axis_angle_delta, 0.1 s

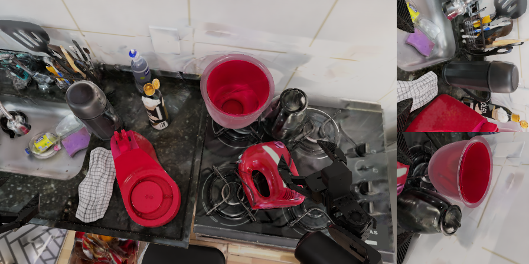R 461 -362 222, 82 33 -47, 46 -87 20, 95. L 274 334 186, 79 -21 -57, -28 -96 -3, 95. Camera 201 -132 953, 33 4 -94, 13 -99 0

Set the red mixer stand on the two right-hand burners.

right position: 2.8 5.8 1.8; rotation: -0.24 -0.75 0.61 6.5
